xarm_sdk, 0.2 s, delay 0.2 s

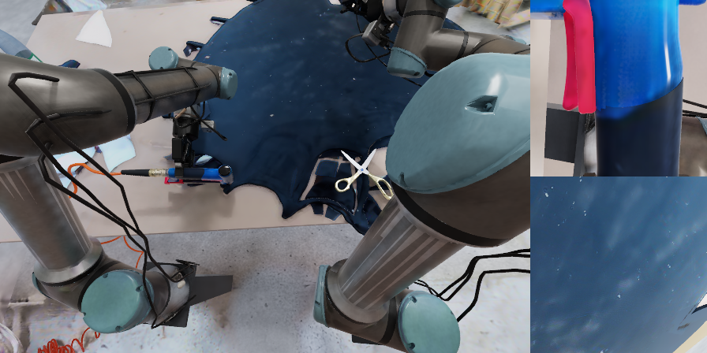R 781 -217 284, 69 31 -65, 14 83 54, 87. L 321 269 135, -97 -3 -25, -24 -10 97, 48. Camera 70 -23 741, 39 7 -92, 7 -100 -5
right.set_servo_cartesian([780.7, -216.5, 284.4, 140.2, 31.9, 146.7])
right.set_gripper_position(841)
left.set_servo_cartesian([320.8, 268.6, 135.3, 104.3, 5.0, -87.2])
left.set_gripper_position(470)

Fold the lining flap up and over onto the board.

right.set_servo_cartesian([780.7, -216.5, 284.4, 140.2, 31.9, 146.6])
right.set_gripper_position(850)
left.set_servo_cartesian([320.6, 268.8, 128.9, 104.1, 5.0, -87.3])
left.set_gripper_position(76)
